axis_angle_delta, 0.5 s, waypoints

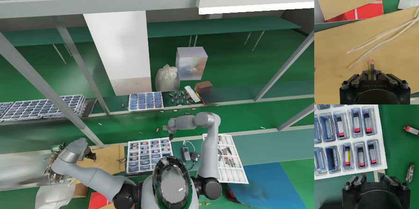R 461 -108 97, 0 6 -100, 99 -14 0, 29. L 340 634 80, -6 2 -100, 10 99 1, 17. Camera -65 42 1298, 64 -4 -77, -9 -100 -3

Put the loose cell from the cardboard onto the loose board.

right position: 13.2 -4.7 -3.6; rotation: -0.30 0.03 -0.95 8.5; gripper: 3.0
left position: -0.5 -14.9 1.1; rotation: -0.03 -0.11 0.99 32.5; gripper: 1.2
